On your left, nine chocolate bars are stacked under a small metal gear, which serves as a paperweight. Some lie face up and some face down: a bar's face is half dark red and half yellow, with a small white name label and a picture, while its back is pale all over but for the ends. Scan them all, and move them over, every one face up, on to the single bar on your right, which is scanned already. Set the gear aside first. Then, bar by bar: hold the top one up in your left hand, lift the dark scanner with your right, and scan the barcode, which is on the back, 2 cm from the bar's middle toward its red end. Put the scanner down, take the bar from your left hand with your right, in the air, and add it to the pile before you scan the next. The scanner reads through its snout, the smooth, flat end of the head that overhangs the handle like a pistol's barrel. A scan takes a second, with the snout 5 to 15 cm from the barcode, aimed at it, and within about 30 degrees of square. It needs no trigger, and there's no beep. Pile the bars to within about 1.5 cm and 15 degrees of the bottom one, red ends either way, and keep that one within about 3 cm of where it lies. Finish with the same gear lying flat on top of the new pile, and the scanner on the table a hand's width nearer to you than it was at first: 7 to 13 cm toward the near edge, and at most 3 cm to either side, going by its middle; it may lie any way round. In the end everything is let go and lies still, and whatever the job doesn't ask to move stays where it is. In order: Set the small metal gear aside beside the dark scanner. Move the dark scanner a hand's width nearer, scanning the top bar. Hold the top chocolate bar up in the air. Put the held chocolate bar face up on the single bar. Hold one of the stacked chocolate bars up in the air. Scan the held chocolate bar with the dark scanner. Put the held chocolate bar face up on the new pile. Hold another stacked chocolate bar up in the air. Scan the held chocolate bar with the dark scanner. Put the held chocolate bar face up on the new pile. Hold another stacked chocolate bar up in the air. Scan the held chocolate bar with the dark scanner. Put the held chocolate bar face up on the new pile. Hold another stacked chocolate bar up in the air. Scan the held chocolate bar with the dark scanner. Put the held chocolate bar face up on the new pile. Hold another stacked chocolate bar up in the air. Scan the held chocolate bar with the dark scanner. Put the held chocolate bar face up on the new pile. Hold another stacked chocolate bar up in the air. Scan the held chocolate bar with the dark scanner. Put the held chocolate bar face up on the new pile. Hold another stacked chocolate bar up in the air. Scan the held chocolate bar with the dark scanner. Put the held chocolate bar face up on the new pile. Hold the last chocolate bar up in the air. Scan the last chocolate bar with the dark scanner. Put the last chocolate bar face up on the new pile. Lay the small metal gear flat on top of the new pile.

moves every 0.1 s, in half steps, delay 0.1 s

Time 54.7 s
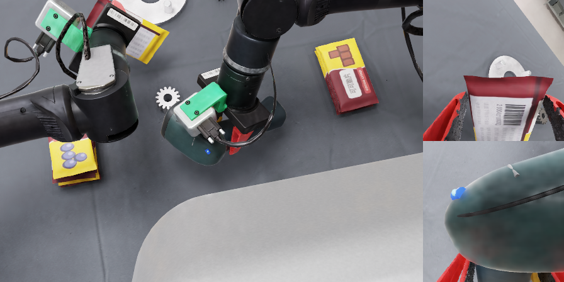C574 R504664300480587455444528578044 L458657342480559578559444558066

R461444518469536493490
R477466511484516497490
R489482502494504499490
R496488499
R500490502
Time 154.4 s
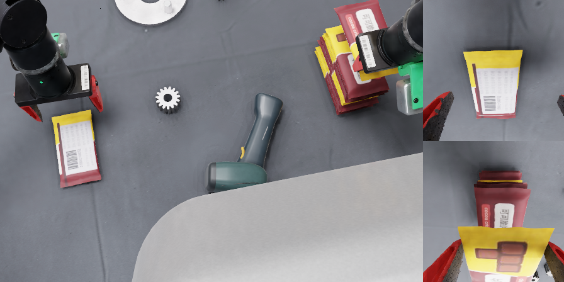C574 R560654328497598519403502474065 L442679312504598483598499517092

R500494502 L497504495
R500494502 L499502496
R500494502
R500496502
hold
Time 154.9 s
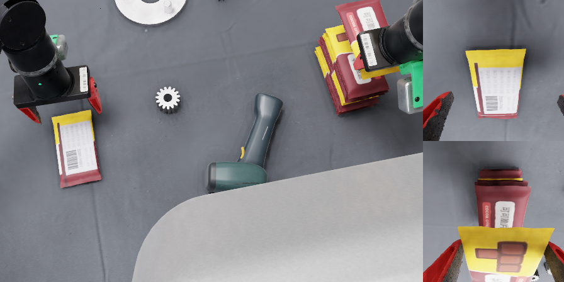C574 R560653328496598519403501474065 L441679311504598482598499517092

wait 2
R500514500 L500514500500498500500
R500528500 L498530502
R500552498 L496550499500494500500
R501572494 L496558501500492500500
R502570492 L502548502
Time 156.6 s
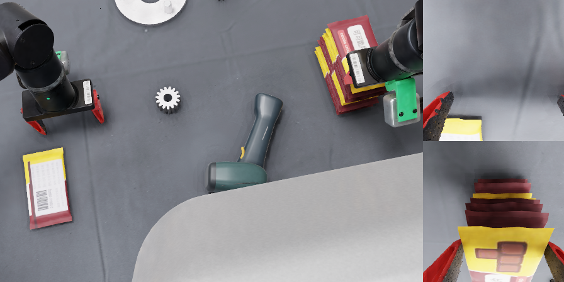C574 R561667328496598520403501474066 L440692311503598482598501522092

hold
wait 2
R500498500500500500517 L500488500
R500498500500500500517 L498476500
R498476498500500500515 L488458481
R495456497 L477442464
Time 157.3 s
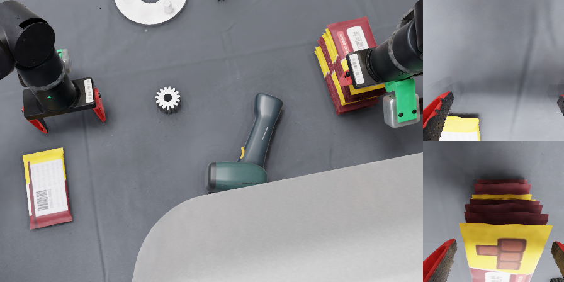C574 R561667328496598519403501474080 L441690311504598483598500521092

R469458483496510501500 L453450435500496500500
R444472467491520502500 L437462413
R400494440487526503500 L441476424
R374506422483534504500 L454484445
R358514408479532504500 L478492471
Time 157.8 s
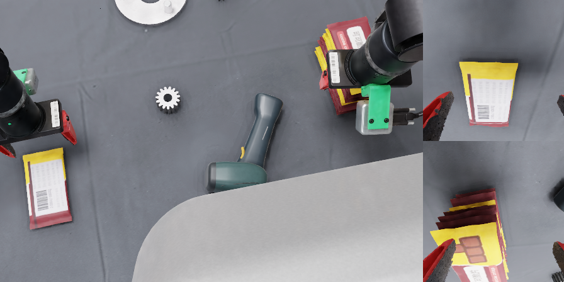C574 R549662320497599513400498496081 L432680297504599484597500523092

R357516406479532502500 L491496486
R371516413480530498500 L495498493
R382516420482524498500 L495500495
R422510446488514499500 L497500495
R457506464494504499500 L497498497
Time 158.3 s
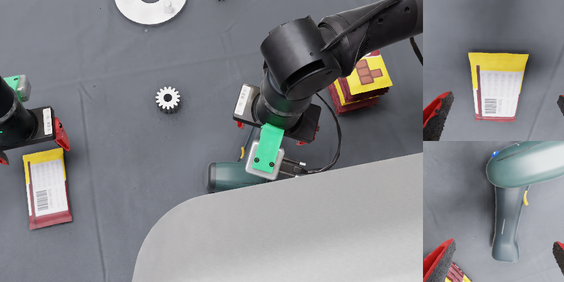C574 R520665301498600498404499526081 L430680295504599483597500523092

R485502484
R497502495
hold
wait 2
R502514500 L500516500
R502526498 L500530498
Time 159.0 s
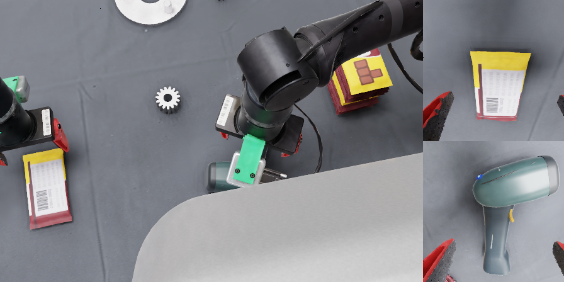C574 R517666298498600496404499528081 L430680294504598483597500523092

R503560497 L500548498
R503586495 L500560500500502500500
R506592489 L503552503
R507586485495502497500 L505540503
R504560489 L503520505
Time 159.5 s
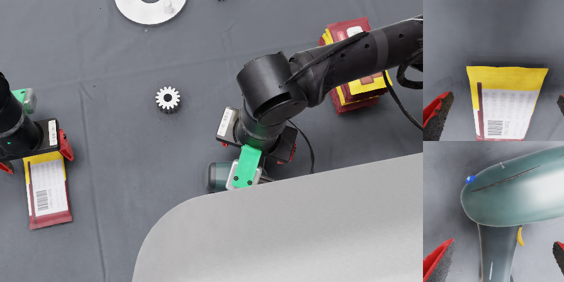C574 R517681299499600497404500528081 L429690293504598482597500523092

R502540490 L503510503
R499520494 L503504505
R498508498 L501504504
L503504505
L503504505
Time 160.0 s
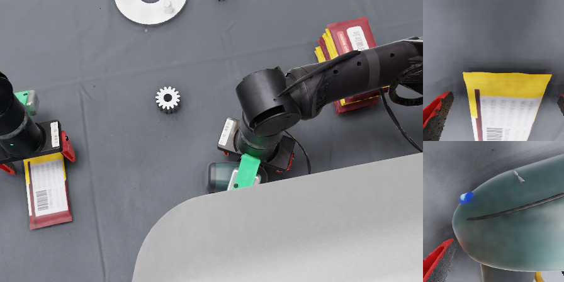C574 R518688298500600496404501529081 L429691293504598482597500523092

L502502502
hold
hold
hold
R500500500500500498460 L500500500500500500460
R500500500500500498460 L500500500500500500460
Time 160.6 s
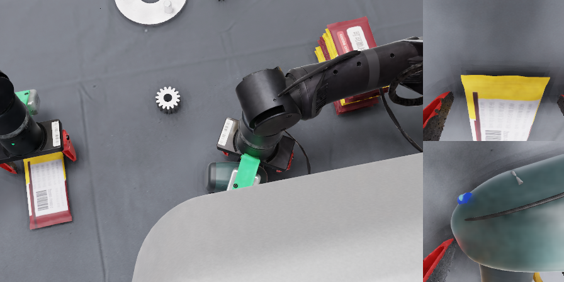C574 R517688298500600496404501529075 L429692294504598482597500523085

R498500498500500500460 L500500500500500500460
R500500500500500500460 L500500500500500500460
R502500500500500500460 L500500500500500500460
R502500500500500500460 L500500500500500500460
R502500500500500500460
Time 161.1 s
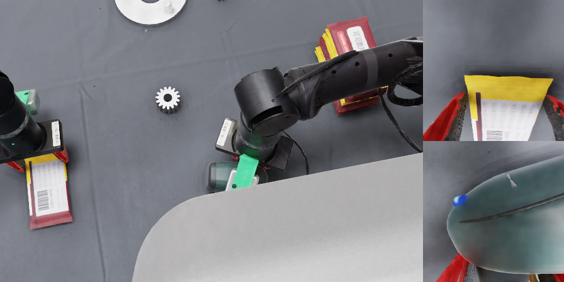C574 R517688298500600496404501529045 L429692294504598482597500523066

L500492500
L500484500
L504460509505496503490
L510440519511492504490
R500494500 L527430555533478509490
R500488500 L540434580552464515490
R495464503498506502490 L560430601567460512490
